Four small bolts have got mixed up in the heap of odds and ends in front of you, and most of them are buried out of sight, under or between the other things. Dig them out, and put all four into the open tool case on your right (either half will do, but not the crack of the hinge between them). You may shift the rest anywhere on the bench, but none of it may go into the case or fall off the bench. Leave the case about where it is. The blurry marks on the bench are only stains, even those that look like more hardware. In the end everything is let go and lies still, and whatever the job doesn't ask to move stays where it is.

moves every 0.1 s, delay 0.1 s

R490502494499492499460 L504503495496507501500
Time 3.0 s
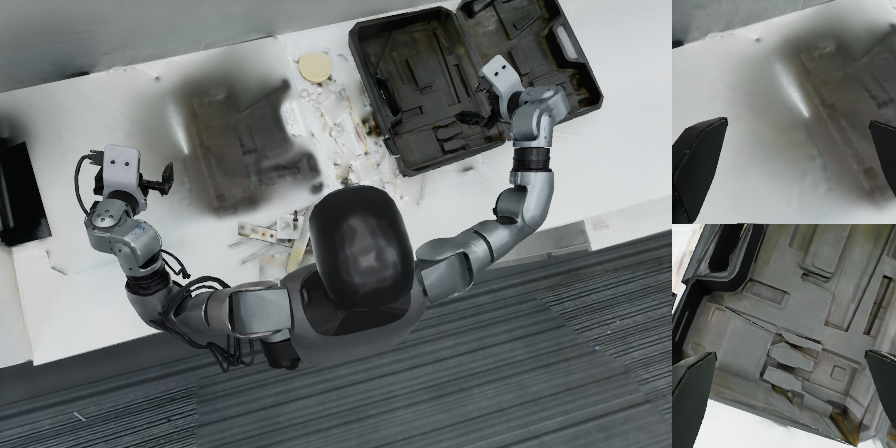C578 R598717350464585538575502567082e605685290 L447715315513561578599497486082e458710251

R479504487498484498460 L507506490493514502500
R471504483498478497460 L510508488491519503500
R470503483498476496474 L511507488491521502500
R470502483498476496487e504489496 L511506488491521503500
R471504482498476496500e503486496 L511507487491521504500
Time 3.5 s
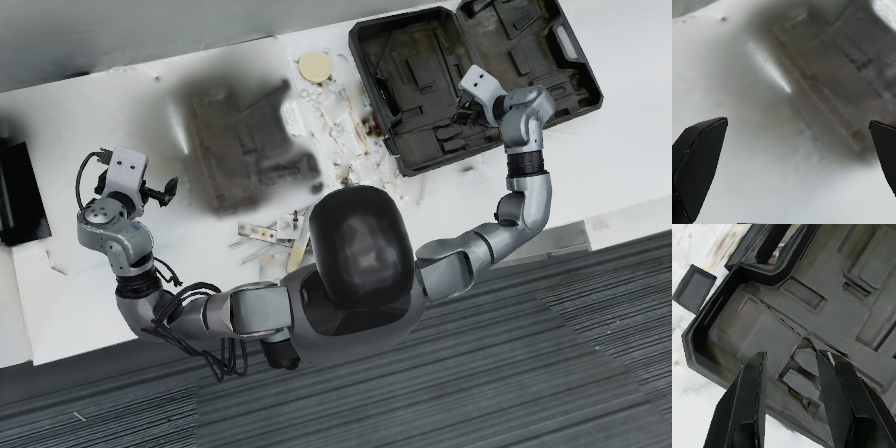C578 R589719344459588526556502583024e606686289 L451718311527570566594497465082e455705247

R470505481498477497500 L511507487492521505500e493479489
R468506481498476497500 L510507486492521505500e493477490
R469504483499477496500 L511506487493521505500
R471504483500477496500 L511506489494521505500
R472505482500477496500e497492505 L510506488494521506500
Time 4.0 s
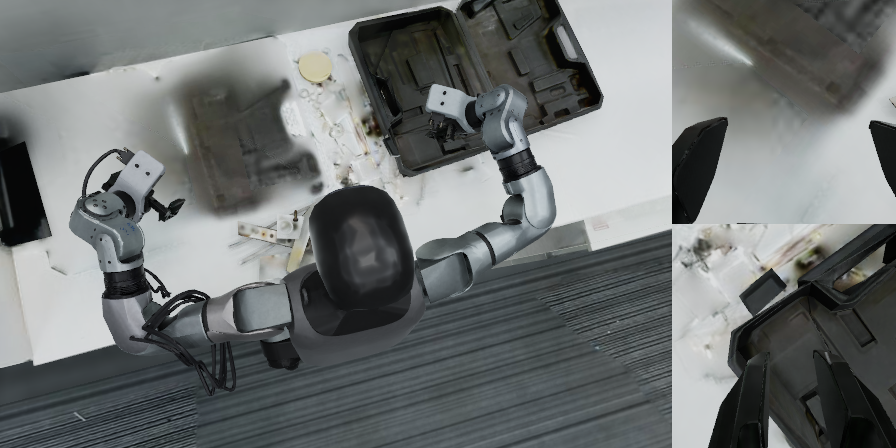C578 R577720337458590510527502596023e606683289 L455721305537580547580497441082e452697243

R472505482500477495500e497490506 L509507487494520507500e497481496
R471505481499477496500 L508507486494520508500e497479496
R471509480499477496500 L510506487495521508500
R472508481500477496500 L510505489497521508500
R473506483501477495500 L509506488496521509500
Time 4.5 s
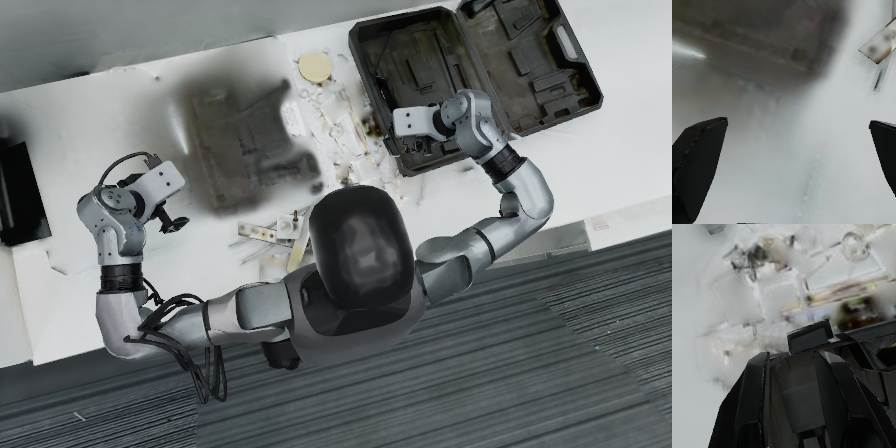C578 R564723329463593496492501600023e604681292 L459725299540588525559497419082e451690242

R474505484502477495500e489496514 L507507487497521510500e499482499
R474506484502477495500e488494515 L507507487497521511500e500480498
R474508481501478495500 L509505489499521509500
R473509480500478495500 L511502493501521509500
R475507482502478495500 L508504490501521511500
